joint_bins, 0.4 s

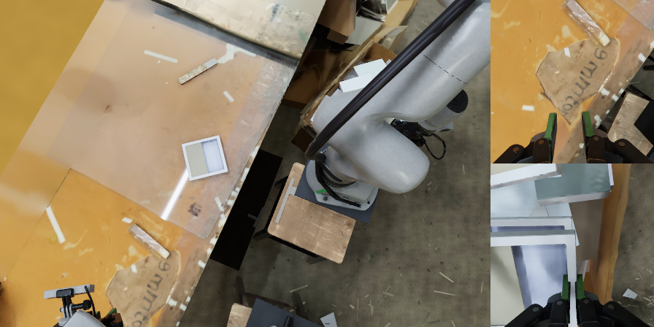R joints -109 44 -5 -138 106 176 -107, -216 -540 -138, 0 0 -100, -94 34 0, 9. L joints 47 -37 -43 -154 -42 122 93, 391 270 232, 11 -16 -98, -84 -54 0, 32. Camera 165 8 1007, 9 -22 -97, -93 -37 0

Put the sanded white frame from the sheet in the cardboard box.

131 137 125 134 137 124 121 0 128 128 128 128 128 128 128 89
